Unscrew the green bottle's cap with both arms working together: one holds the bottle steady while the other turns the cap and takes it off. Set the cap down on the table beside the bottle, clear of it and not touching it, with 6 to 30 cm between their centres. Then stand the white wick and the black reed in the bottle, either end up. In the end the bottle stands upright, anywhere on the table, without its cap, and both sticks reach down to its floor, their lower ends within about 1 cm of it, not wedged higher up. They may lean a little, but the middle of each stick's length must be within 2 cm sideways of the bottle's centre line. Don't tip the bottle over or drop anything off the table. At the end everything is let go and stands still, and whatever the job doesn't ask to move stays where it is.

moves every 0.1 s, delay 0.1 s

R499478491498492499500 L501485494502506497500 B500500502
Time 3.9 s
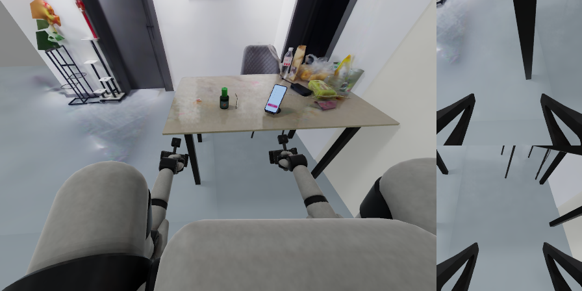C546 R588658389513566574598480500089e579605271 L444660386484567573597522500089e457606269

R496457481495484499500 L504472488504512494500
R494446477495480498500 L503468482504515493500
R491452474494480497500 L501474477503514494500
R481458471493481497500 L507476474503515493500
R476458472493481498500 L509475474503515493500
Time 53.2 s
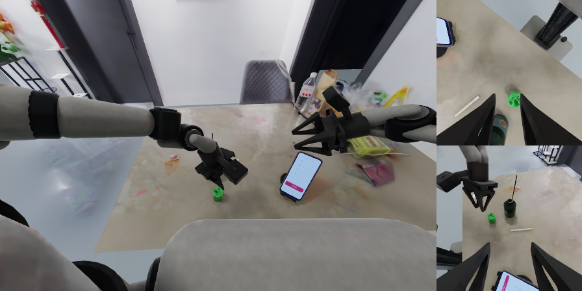C546 R552572321418553520523499597056e610507232 L508604306535591477424513436033e425515273

L512516521509516507500
L511517519508517507500
L512516519508517507500
L512516519507517506500
L512515519507518505500e518517522
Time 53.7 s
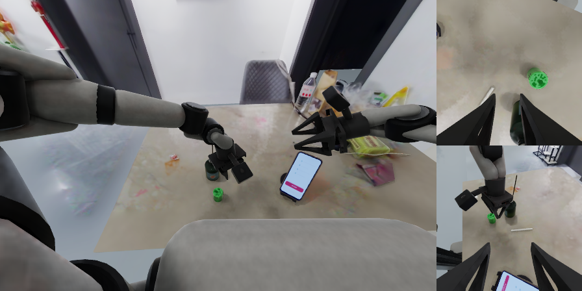C546 R552572321418553520523499597056e610507232 L512612318517597486409511461033e434520287

L511516519507518505500
L511517516505519505500
L511516516505519505500
L510516515505518504500
L508516511504516503500
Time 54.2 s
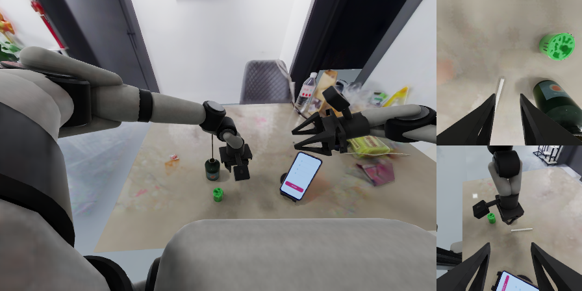C546 R552572321418553520523499597056e610507232 L516619329505600495400504492033e443526296

L506513506502512502500
L506511503501508500500
L505511501501506499500
L503511499500504499500
L505509498500504498500
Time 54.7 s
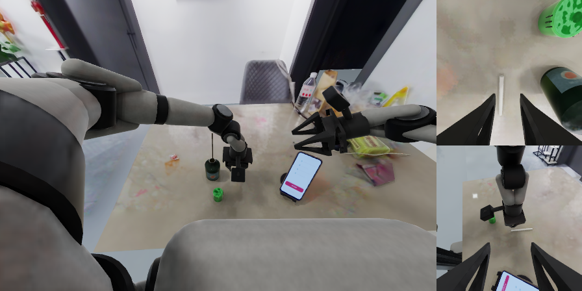C546 R552572321418553520523499597056e610507232 L517625333499600500400499509033e448531300

L506509498500504498500
L505509498499504498500
L505509497499504498500
L504507497499503498500
L505504496499502497500
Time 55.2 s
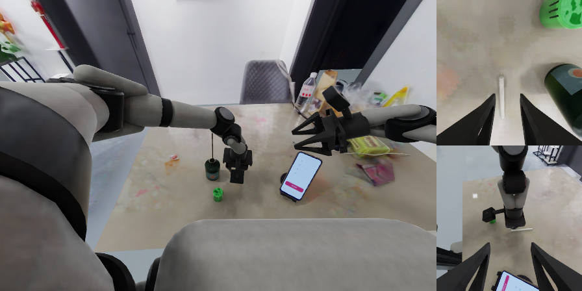C546 R552572321418553520523499597056e610507232 L518628334498600502401498514033e450533301

L504503497499501497500
L503502497
L503502496
L503502496
L502501497
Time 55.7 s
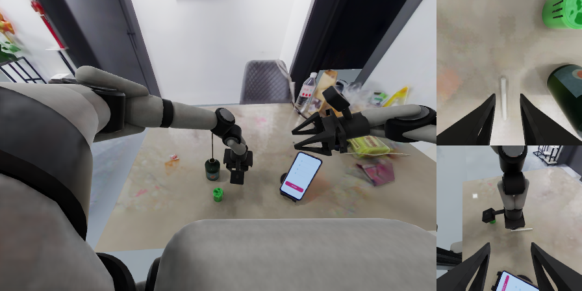C546 R552572321418553520523499597056e610507232 L518629333500600501401499515033e450533301

L501501499
hold
hold
hold
hold
L502507500500499500487
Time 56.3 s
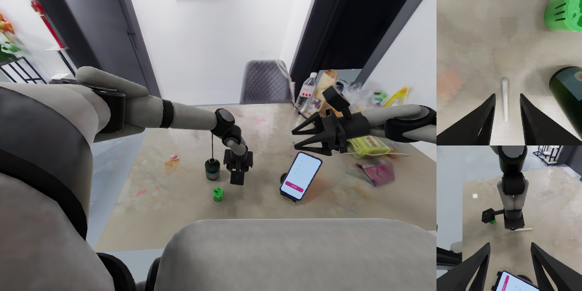C546 R552572321418553520523499597056e610507232 L519629333501600501401500515033e450533301

L503512500500499500487
L504514499500499500493
L505510500
L504507501
L503506501
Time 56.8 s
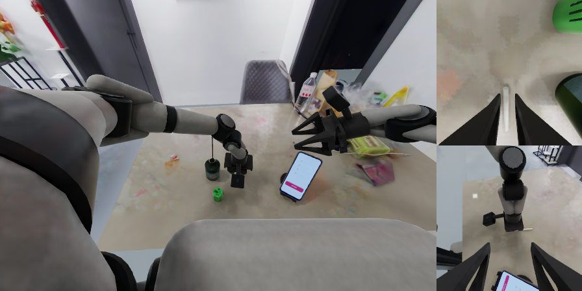C546 R552572321418553520523499597056e610507232 L519634332500600500401500515019e451536302

L502507501
L502507501
L502507501
L502505501
L502502501
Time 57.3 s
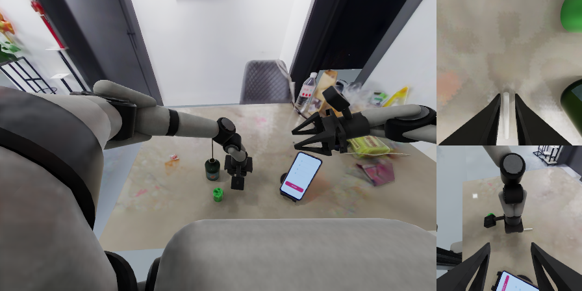C546 R552572321418553520523499597056e610507232 L520637332500600500401500515019e452538302

L502500501500499500480
L502500502500499500480
L502499502500499500492
hold
hold
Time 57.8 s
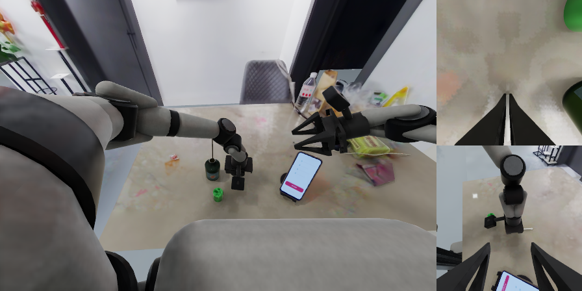C546 R552572321418553520523499597056e610507232 L520637333500600500401500514004e452539302

hold
hold
hold
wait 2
L499487498500496499494
L499472496499492498494
